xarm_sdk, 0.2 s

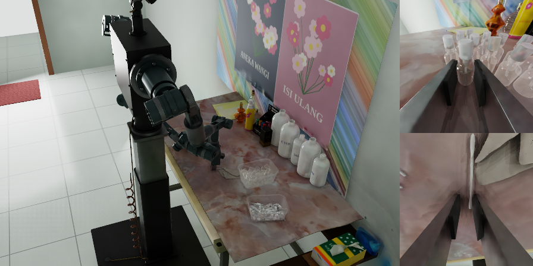R 375 18 12, -1 0 -100, -28 -96 0, 16. L 424 297 19, 73 61 -31, 64 -77 -1, 20. Base. Camera -256 -1433 1303, 30 77 -56, 93 -36 0
right.set_servo_cartesian([374.8, 17.7, 12.2, 179.8, 0.5, -16.1])
right.set_gripper_position(171)
left.set_servo_cartesian([424.1, 296.8, 18.5, -178.9, -72.1, 38.8])
left.set_gripper_position(210)
base.move(0.0, 0.0, 0.0)

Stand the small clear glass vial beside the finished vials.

right.set_servo_cartesian([377.1, 15.1, 11.7, 179.5, 0.1, -15.7])
right.set_gripper_position(164)
left.set_servo_cartesian([425.2, 296.3, 15.6, -179.0, -72.2, 38.7])
left.set_gripper_position(170)
